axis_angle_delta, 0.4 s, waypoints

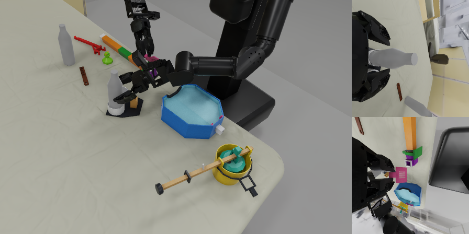R 321 -149 159, 15 64 -76, -19 77 61, 22. L 578 -49 108, 74 -46 -49, -53 -85 0, 81. Camera 989 687 865, -52 -46 -72, -75 65 13

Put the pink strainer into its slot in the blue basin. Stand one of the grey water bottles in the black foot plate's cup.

right position: 0.0 0.0 0.0; rotation: -0.06 0.74 -0.67 0.1; gripper: 0.0
left position: -8.0 4.4 3.8; rotation: -0.07 0.88 -0.46 0.3; gripper: 8.0
